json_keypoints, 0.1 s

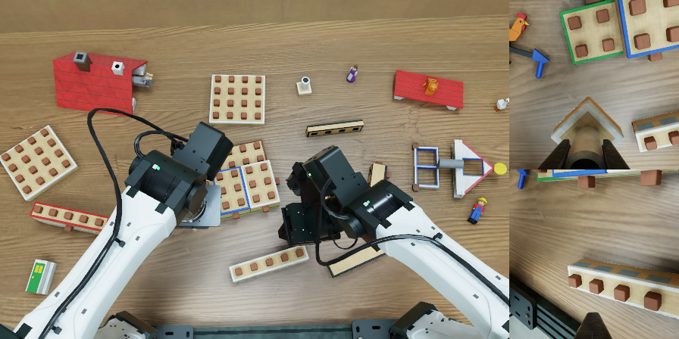R 187 -23 132, -4 57 -82, 14 -81 -57, 0. L 219 135 171, 10 2 -99, -3 -100 -3, 17. Camera 34 36 906, 34 -1 -94, -3 -100 0
{"right": {"points": [192.6, -92.1, 229.6, 186.0, -15.2, 137.2, 188.8, -31.3, 125.8]}, "left": {"points": [206.8, 132.6, 290.2, 218.4, 116.8, 170.3, 219.6, 154.0, 171.3]}}

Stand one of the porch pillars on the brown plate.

{"right": {"points": [212.1, -91.1, 210.0, 219.0, -9.3, 121.9, 228.0, -23.7, 111.4]}, "left": {"points": [244.1, 132.9, 290.7, 268.8, 138.1, 172.9, 261.3, 156.7, 173.9]}}
